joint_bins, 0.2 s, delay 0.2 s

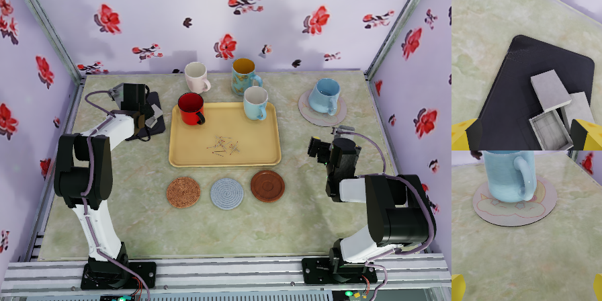R joints 0 88 22 39 12 7, 375 -340 78, 87 -21 -45, -24 -97 -1, 93. L joints -6 112 73 -9 -21 -33, 503 312 88, 66 30 -69, 52 -84 13, 68. Camera -158 16 955, 51 -1 -86, -2 -100 0

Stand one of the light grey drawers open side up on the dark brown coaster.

128 128 128 128 128 128 255 129 146 162 99 132 113 161
